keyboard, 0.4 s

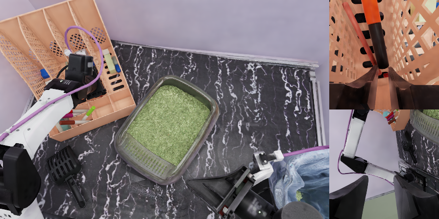R 66 482 -4, -70 33 63, 23 95 -23, 46. L -247 731 335, -5 84 55, 94 -14 30, 15. Camera 775, 0 94 33, 100 0 0

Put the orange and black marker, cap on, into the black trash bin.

L> a1 x15
